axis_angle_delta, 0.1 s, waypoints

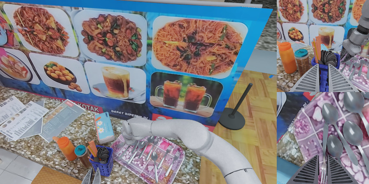R 590 139 33, 30 17 -94, -83 -44 -34, 21. L 336 271 199, 93 3 -37, 4 -100 1, 21. Camera 20 46 1029, 71 1 -70, -1 -100 -3

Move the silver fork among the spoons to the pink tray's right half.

right position: -0.2 0.1 -0.6; rotation: -0.62 0.33 0.71 0.8; gripper: 2.2
left position: 0.0 0.0 0.0; rotation: 1.00 0.09 0.01 0.1; gripper: 2.3
